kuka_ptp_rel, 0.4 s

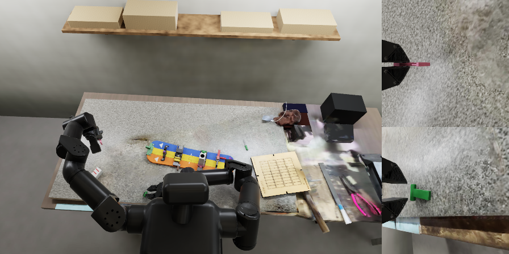R joints 124 -165 -90 -118 106 -50 34, 211 214 52, 13 69 -71, -98 19 1, 22. L joints -107 53 -137 -47 -43 -48 -15, 532 573 80, 30 15 -94, -44 90 0, 6. Camera -151 -37 1344, 53 2 -85, 5 -100 0

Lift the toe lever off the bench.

R: PTP_REL {A1 0.43, A2 -0.11, A3 -0.34, A4 -0.10, A5 0.46, A6 -0.70, A7 -0.03}
R: GRIP(23.4)
L: GRIP(0.0)
